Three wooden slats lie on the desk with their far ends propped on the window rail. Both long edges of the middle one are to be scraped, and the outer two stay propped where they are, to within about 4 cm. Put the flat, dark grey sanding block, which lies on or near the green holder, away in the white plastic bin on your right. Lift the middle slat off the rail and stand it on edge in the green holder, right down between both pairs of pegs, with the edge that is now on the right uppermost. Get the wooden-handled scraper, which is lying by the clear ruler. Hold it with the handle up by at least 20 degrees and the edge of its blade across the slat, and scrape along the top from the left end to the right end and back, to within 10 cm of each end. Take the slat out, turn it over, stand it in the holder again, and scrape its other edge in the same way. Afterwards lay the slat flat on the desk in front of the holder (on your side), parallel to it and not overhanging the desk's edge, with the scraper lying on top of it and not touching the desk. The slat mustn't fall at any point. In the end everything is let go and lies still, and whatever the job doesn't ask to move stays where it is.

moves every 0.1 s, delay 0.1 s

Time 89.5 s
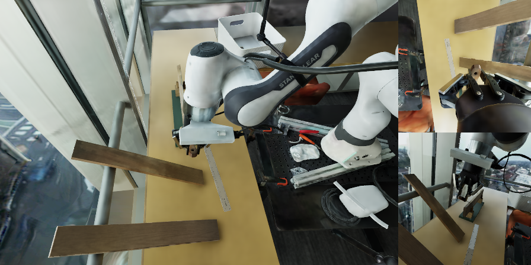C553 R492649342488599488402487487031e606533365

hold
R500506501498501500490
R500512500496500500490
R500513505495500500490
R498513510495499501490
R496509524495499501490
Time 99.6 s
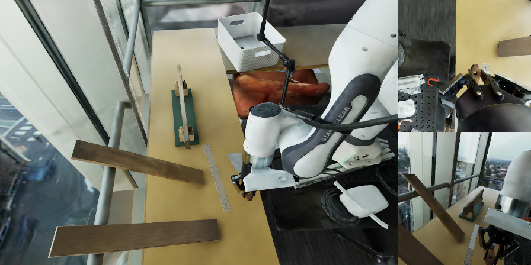C553 R541685319501597475401498488031e607533361

R495553505505500499490
R493539504503499500490
R493528503
R494516502
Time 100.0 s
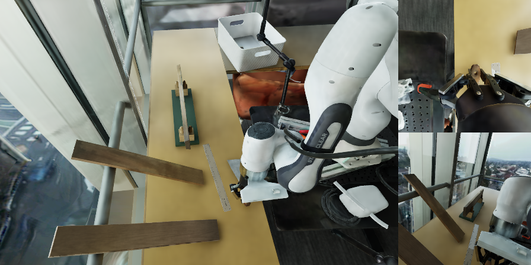C553 R542700320503598480401501489031e594541358

R495508502
R496503503
R497501503502498501490
R499501503
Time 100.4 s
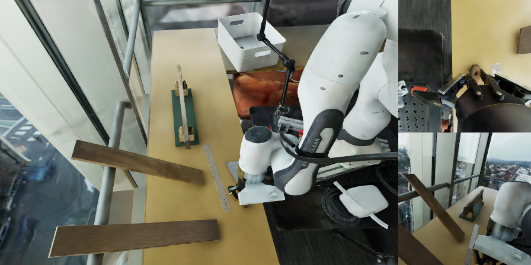C553 R540703320503598480401500489031e591543358

R500501502
hold
hold
hold
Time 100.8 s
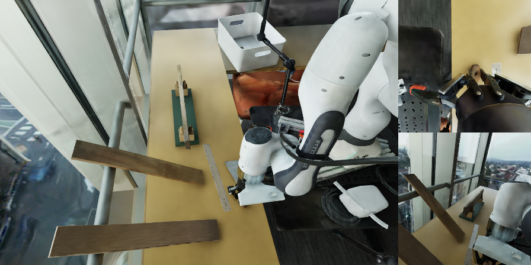C553 R540703320502598481401500488031e592544357

hold
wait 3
R501500500500500500540
R501499500500500500540
R501499500500500500540
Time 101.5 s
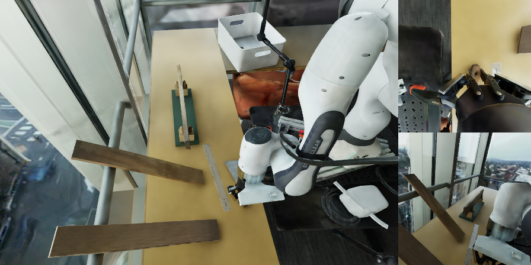C553 R540703320502598481401500488035e592544357

R501499500500500500540
R501491500500500500539
R501482500500500500530
R500463501500500500520
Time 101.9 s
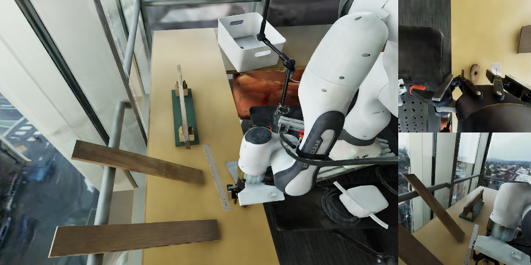C553 R540703320502598481401500488072e592543357

R502445502499500499510
R500432515497500497500
R498425528494499496500
R491429550488500494500
